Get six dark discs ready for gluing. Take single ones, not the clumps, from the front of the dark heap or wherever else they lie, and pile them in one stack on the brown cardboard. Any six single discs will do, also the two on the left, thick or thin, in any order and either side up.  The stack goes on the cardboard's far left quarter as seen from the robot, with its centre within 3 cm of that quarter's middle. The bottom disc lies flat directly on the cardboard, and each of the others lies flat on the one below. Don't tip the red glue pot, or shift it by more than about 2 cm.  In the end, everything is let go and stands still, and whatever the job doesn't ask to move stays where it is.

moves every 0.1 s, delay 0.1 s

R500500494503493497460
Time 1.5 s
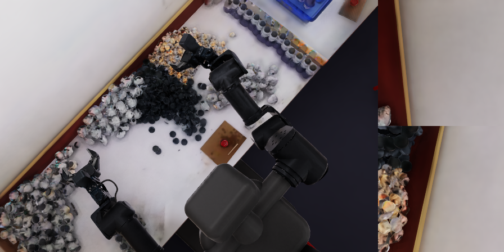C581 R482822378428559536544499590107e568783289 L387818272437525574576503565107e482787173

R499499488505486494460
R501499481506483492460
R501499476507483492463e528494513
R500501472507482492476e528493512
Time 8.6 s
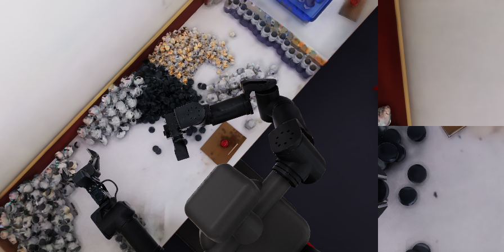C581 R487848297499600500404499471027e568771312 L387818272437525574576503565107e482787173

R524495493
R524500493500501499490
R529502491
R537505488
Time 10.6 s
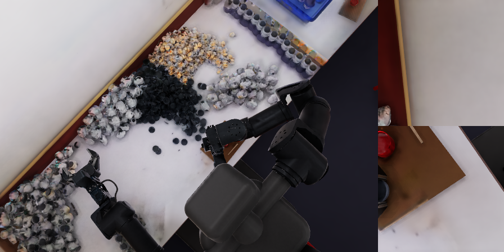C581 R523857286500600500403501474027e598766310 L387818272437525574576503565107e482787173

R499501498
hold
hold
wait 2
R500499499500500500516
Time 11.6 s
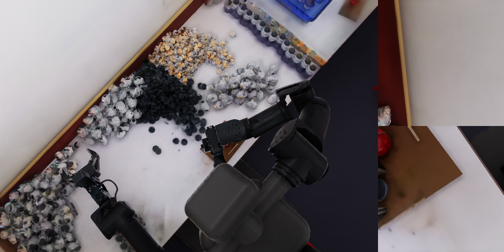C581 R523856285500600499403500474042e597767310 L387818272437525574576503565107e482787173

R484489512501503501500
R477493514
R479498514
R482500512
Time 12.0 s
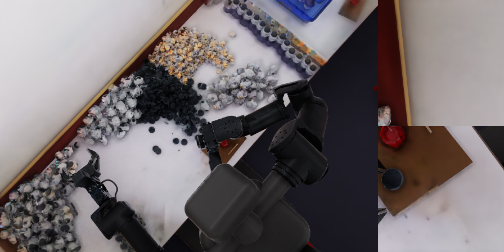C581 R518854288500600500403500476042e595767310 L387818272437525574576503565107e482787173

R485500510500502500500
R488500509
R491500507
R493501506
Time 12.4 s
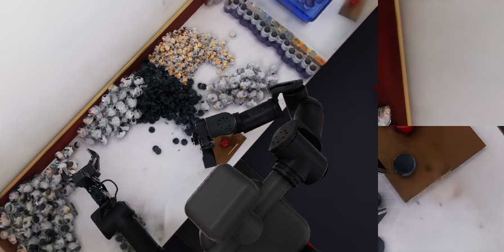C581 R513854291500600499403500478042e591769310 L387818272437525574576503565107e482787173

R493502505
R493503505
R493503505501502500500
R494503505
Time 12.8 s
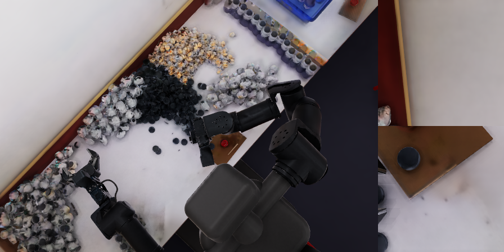C581 R511855292501600500402500478042e589769310 L387818272437525574576503565107e482787173

R496501503
R498500503
R498499502
R498499502
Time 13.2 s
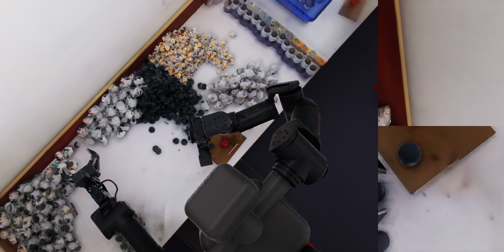C581 R510856292501600500402501479042e588770310 L387818272437525574576503565107e482787173

R498499502
R499499503
R499500502
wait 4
R500503501
R500506501
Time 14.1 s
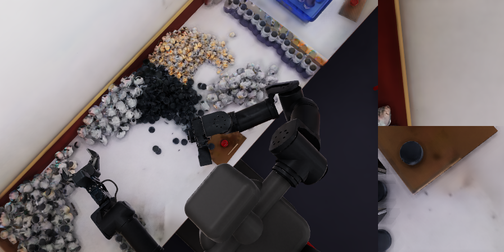C581 R510856293501600500402501480042e588770310 L387818272437525574576503565107e482787173

R500507500
R500507499
R500505499
R501502499
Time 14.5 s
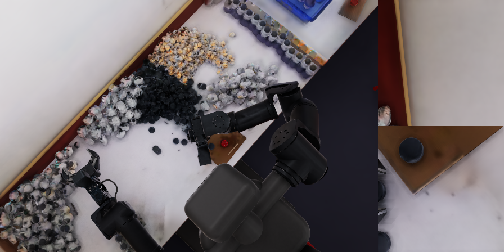C581 R509858294500600501402501480042e587770309 L387818272437525574576503565107e482787173

R500501498
R501501498
R501501498
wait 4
R500500500499500500470
R500500500500500500470
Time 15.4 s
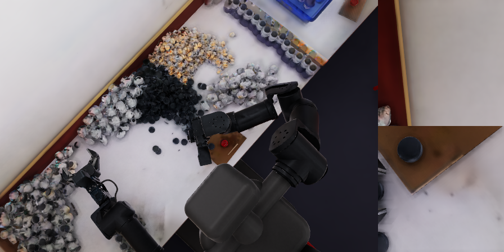C581 R509859293500600500402500479038e587771309 L387818272437525574576503565107e482787173

R501500501500500500480
R502500501500500500486
R502496500500501500486
R502493499500502500486
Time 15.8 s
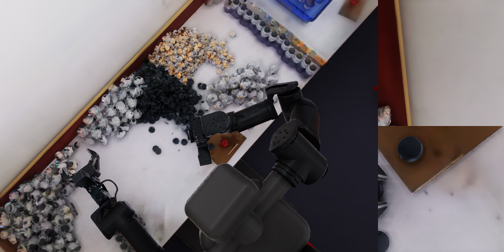C581 R510858293500600500402500479028e588770309 L387818272437525574576503565107e482787173

R506487495500504500490
R511484492500506500490
R518487486500505501490
R521491485499504501490
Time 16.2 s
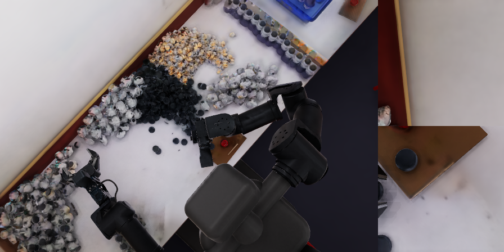C581 R513854291500600501401500486028e591769309 L387818272437525574576503565107e482787173

R521494485499504500490
R511496493
R509499493499502500490
R509501494500503500490
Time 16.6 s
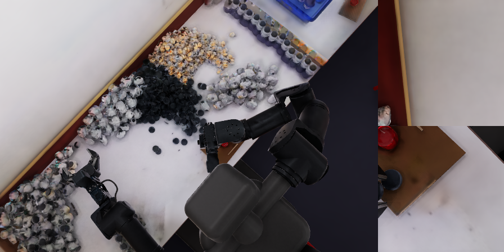C581 R520852287500600500400500490028e598768308 L387818272437525574576503565107e482787173

R509501493
R507501493500502501490
R504500495
R502503497
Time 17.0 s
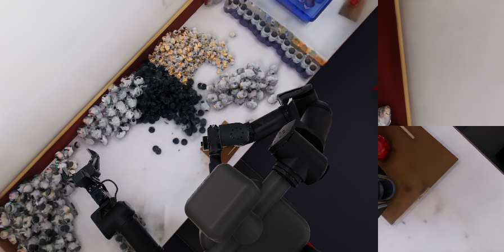C581 R523853285500600500400500494028e600768306 L387818272437525574576503565107e482787173

R500505499
R499507500
R498507498
R498504498
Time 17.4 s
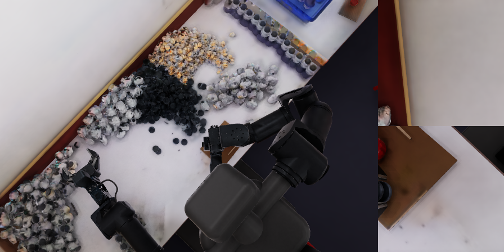C581 R524855285500600500400500494028e600768306 L387818272437525574576503565107e482787173

R498501499
R498500499
R498500499
R498500499
R498499499
R498499499
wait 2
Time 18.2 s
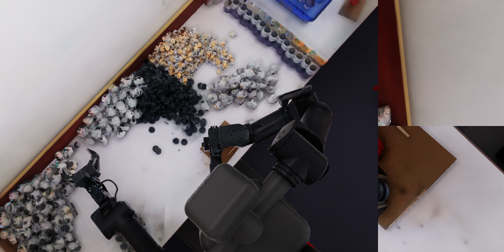C581 R524856284500600500400500494028e600769306 L387818272437525574576503565107e482787173

hold
hold
R499499500500500500516
R499499500500500500516
R498494500500501500512
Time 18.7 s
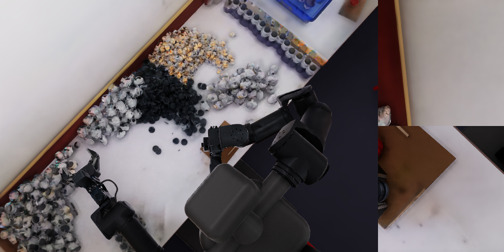C581 R523856284500600500400500494034e600769306 L387818272437525574576503565107e482787173

R497488500
R483486501500502500500
R471488502500503500500
R475492501500503501500
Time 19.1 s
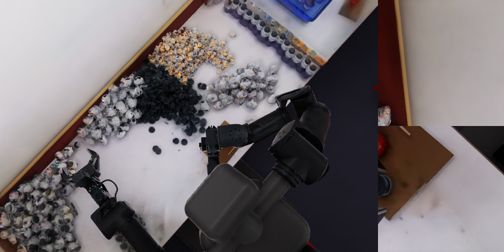C581 R520851284501600500400501496042e598770305 L387818272437525574576503565107e482787173

R475496501
R470499501500502500500
R461498500500503501500
R473498500
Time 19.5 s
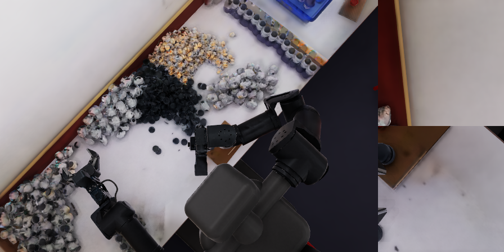C581 R508850283500600499400500499042e589774303 L387818272437525574576503565107e482787173

R472499501
R468502501501502499500
R462501499500502500500
R473500499
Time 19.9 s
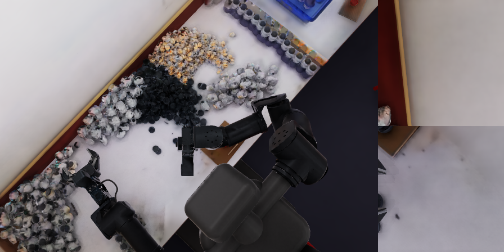C581 R496850283500600500400500501042e578778301 L387818272437525574576503565107e482787173

R474501501500502500500
R469503500
R462502499500502500500
R474501499
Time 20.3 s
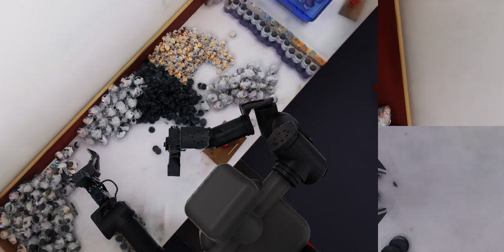C581 R484851283500600499400500504042e567780298 L387818272437525574576503565107e482787173

R475502499501502500500
R475504500
R473503499e471494499
R478502500500501500500e476493502
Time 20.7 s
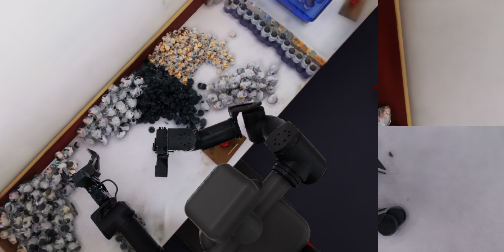C581 R474852282500600500400500506042e557780295 L387818272437525574576503565107e482787173

R482501502
R488501501
R492502500500501500500
R493503500
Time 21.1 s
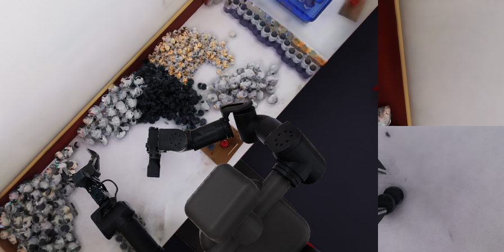C581 R467852282500600500400500507042e550778294 L387818272437525574576503565107e482787173

R492503500
R492503501500501500500
R493503501e490495503
R493503500500502500500e489494503
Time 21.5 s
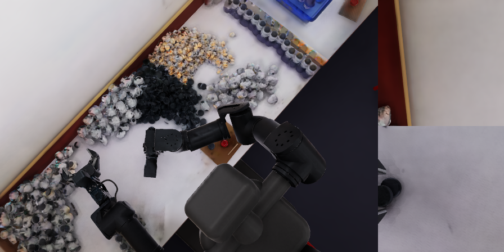C581 R464853281500600499400500508042e546777293 L387818272437525574576503565107e482787173

R494501503
R497501502
hold
hold
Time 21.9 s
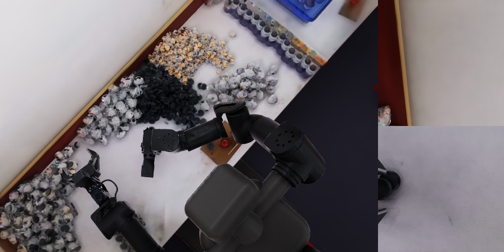C581 R462854282500600500400500509042e544776294 L387818272437525574576503565107e482787173

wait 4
R501503499
R501506499
R502508499
R503508499
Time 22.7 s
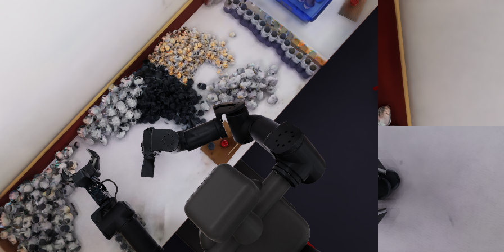C581 R462855282499600500400499509042e544776294 L387818272437525574576503565107e482787173

R503505499
R502502498
R501501498
R501501499
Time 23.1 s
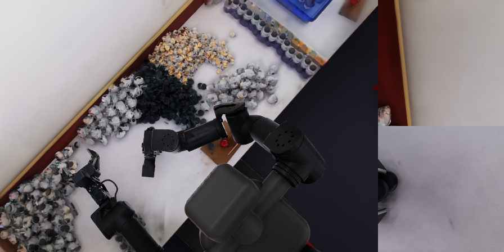C581 R463857282500600500400500509042e544776293 L387818272437525574576503565107e482787173

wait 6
R500501500500500500471
R500501500500500500471
R500500500500500500480
R500499500500500500485
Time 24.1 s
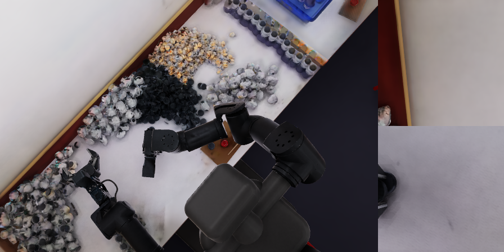C581 R463857282500600500400500509028e544776293 L387818272437525574576503565107e482787173

R503495500500500500485
R505491500500500500485
R518490502e517499516
R529490503e527499520
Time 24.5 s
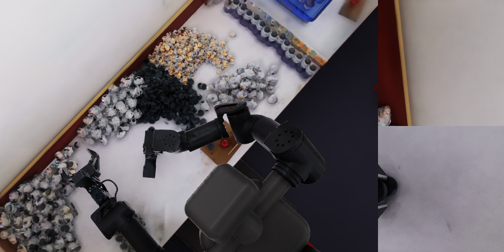C581 R465855281500600499400500509028e546776295 L387818272437525574576503565107e482787173

R537492505
R538495504
R539497502
R539497502
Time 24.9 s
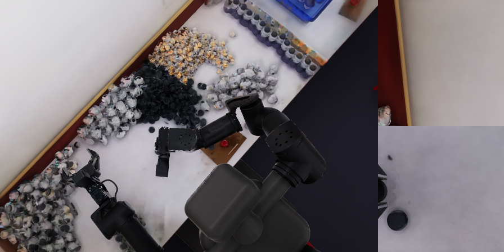C581 R478851282499600500400499509028e559776301 L387818272437525574576503565107e482787173

R540498502
R540498503
R539499502
R539499502
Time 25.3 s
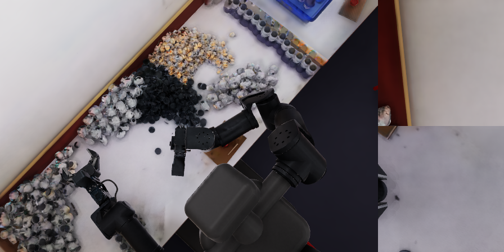C581 R493850283500600500400500509028e572775305 L387818272437525574576503565107e482787173

R539499502
R539499503
R539499503
R536500502
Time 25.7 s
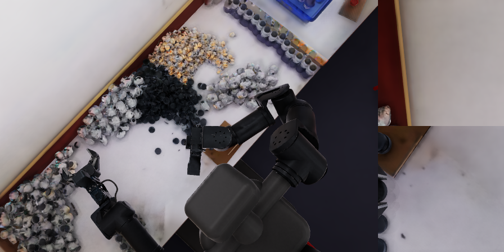C581 R508850284499600500400499509028e585772308 L387818272437525574576503565107e482787173

R524500502
R519501502
R517502502
R518502502
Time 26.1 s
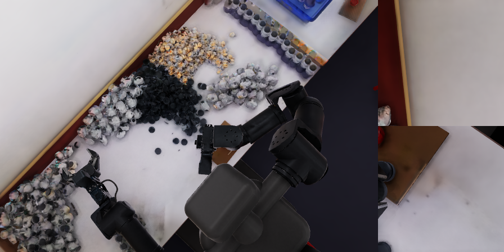C581 R517850285500600500400500509028e593768310 L387818272437525574576503565107e482787173

R515501501
R512501501
R508501501
R504504501
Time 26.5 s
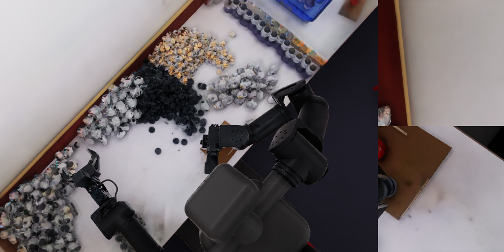C581 R523851285500600500400500509028e597766310 L387818272437525574576503565107e482787173

R502506500
R501507500
R500507499
R500505499
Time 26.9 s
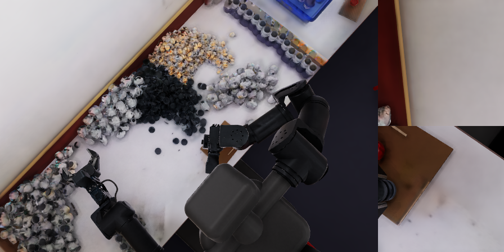C581 R523853285500600500400500509028e597766310 L387818272437525574576503565107e482787173

R500502499
hold
hold
hold
R500500500500500500515
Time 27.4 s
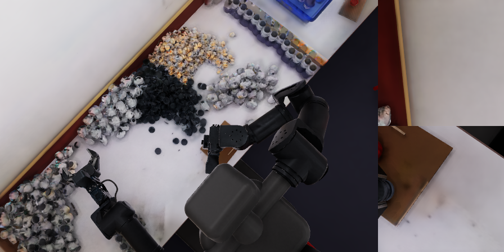C581 R523854285500600500400500509028e597767310 L387818272437525574576503565107e482787173

R500499500500500500515
R498494500500500500512
R497488500
R482486500
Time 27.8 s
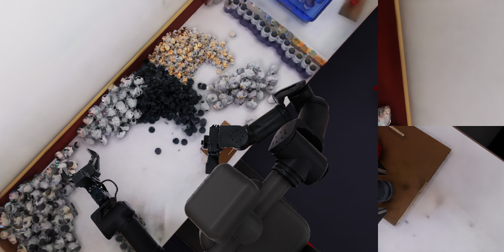C581 R523853284500600499400500509041e596767310 L387818272437525574576503565107e482787173

R469488501
R460492500
R459496500
R459498499
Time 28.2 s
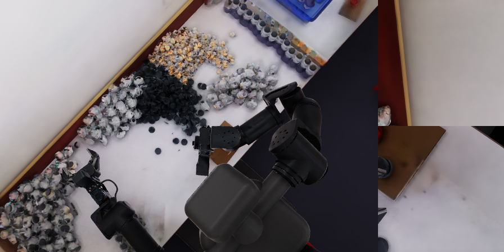C581 R513849283501600499400501509041e589770309 L387818272437525574576503565107e482787173

R472498500
R473500500
R468502499
R461501497
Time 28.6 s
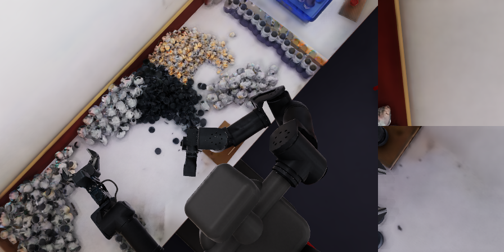C581 R501850283500600500400500509041e579774306 L387818272437525574576503565107e482787173

R474500499
R475501499
R469504499
R461503497
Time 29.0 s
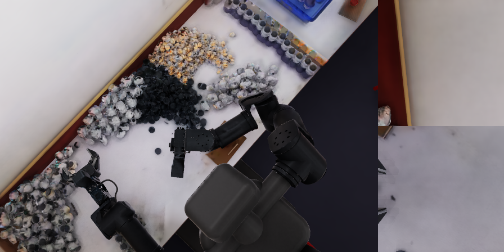C581 R489851281500600500400500509041e568776304 L387818272437525574576503565107e482787173

R474501499
R476501499
R475504499
R473503499
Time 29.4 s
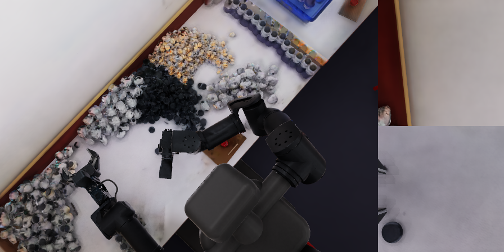C581 R478853280500600500400500509041e558777300 L387818272437525574576503565107e482787173

R478502500
R482501500
R488500500
R490501500
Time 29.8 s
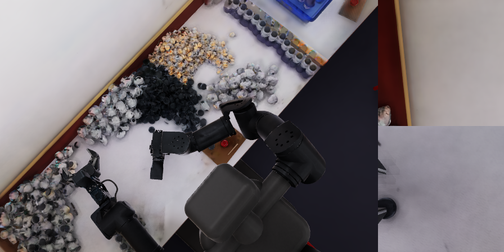C581 R471854280500600500400500509041e551777297 L387818272437525574576503565107e482787173

R491502500
R491502500
R492502500
R492502501
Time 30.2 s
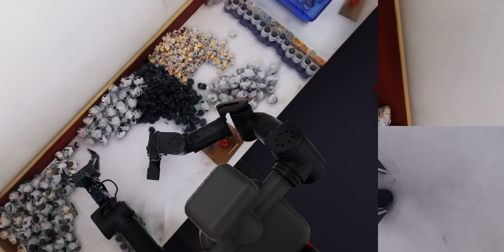C581 R468855279500600500400500509041e548776296 L387818272437525574576503565107e482787173

R492502500e490495502
R494501501e491495503
R496498503
R498498502
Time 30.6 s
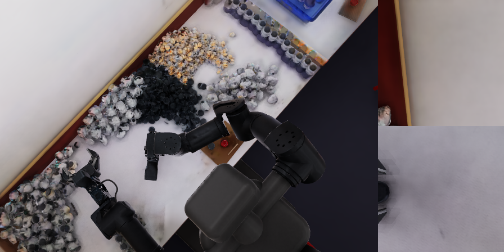C581 R466856279500600500400500509041e545775296 L387818272437525574576503565107e482787173

hold
hold
R499502501
R500505501
R501508500
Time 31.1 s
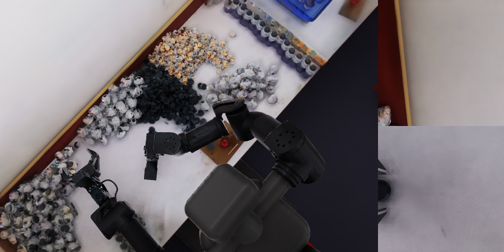C581 R465856279500600500400500509041e544775296 L387818272437525574576503565107e482787173

R501508500
R501505499
R501502499
hold
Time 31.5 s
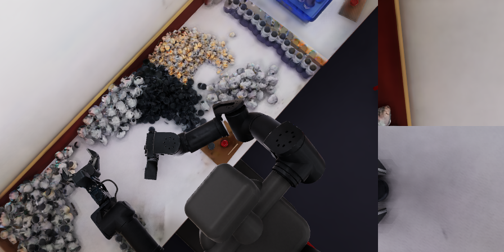C581 R465858280500600500400500509041e544775295 L387818272437525574576503565107e482787173

hold
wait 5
R500501500500500500471
R500501500500500500471
R500501500500500500480
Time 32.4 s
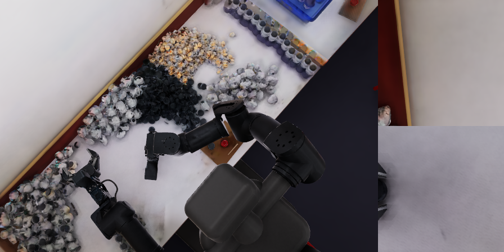C581 R465859279500600500400500509030e544776295 L387818272437525574576503565107e482787173

R501500500500500499485
R504496501500502499485
R506492501500504500485
R517489503500507501490
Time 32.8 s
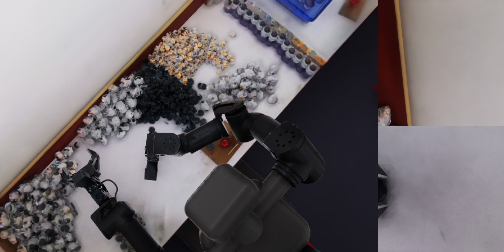C581 R466858279500600500401500511028e545776295 L387818272437525574576503565107e482787173

R527487504500510500490
R535490504500510500490e530502513
R536492503500508500490e532501513
R536494504500506500490
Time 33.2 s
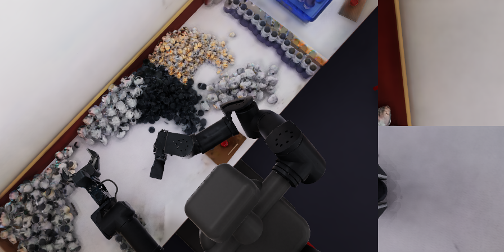C581 R477853280500600500403500524028e555777299 L387818272437525574576503565107e482787173

R536495504500507500490
R537495505500508500490
R536495504500507500490
R537495504500507500490
